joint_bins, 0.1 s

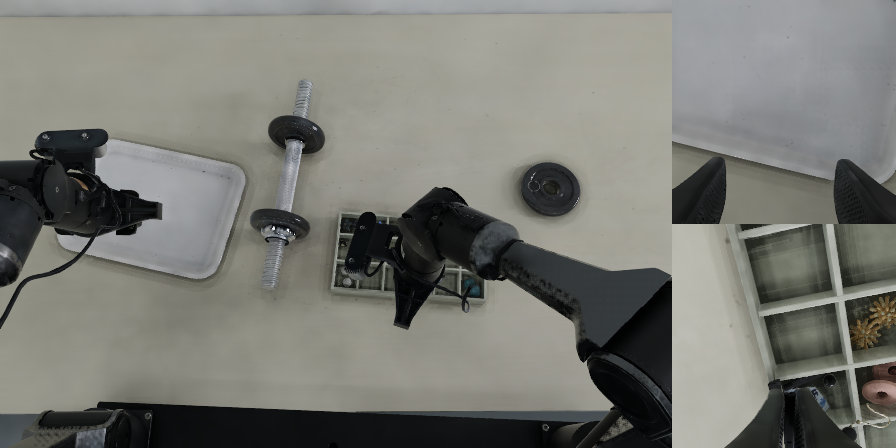R joints 43 101 -58 1 51 -31, 221 -92 62, -2 -1 -100, 96 -29 -1, 6. L joints 1 77 -49 0 51 2, 276 310 149, 26 1 -96, 2 -100 0, 50. Camera 0 2 855, 36 2 -93, 3 -100 -1

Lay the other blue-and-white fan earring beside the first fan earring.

128 129 128 128 127 128 2 128 128 128 128 128 128 129
